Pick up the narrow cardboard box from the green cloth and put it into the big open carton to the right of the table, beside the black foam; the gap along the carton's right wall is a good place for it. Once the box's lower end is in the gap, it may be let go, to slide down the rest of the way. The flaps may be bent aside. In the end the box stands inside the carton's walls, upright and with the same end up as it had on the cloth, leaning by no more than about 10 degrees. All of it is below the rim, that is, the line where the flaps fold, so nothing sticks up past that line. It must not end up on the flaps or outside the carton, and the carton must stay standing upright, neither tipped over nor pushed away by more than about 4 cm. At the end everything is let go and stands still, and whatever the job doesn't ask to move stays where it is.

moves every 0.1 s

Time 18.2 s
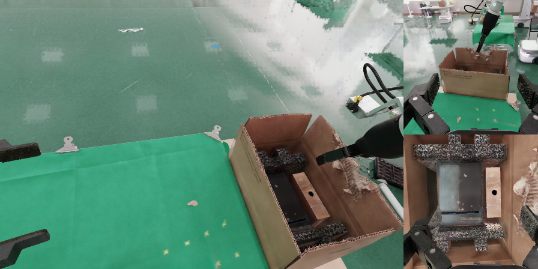C550 R599625341499593537597491525099e604501257 L467564285590516542541505409099e383558192

hold
hold
hold
hold
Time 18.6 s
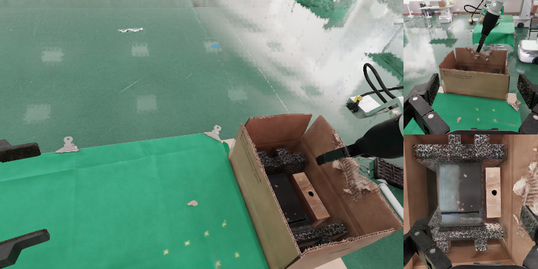C550 R599625342499593537597491525099e604501257 L467564285590516542541505409099e383558192

hold
hold
hold
hold
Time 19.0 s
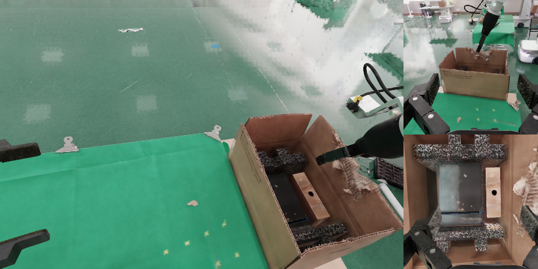C550 R599625342499593537597491525099e604501257 L467564285590516542541505409099e383558192

done
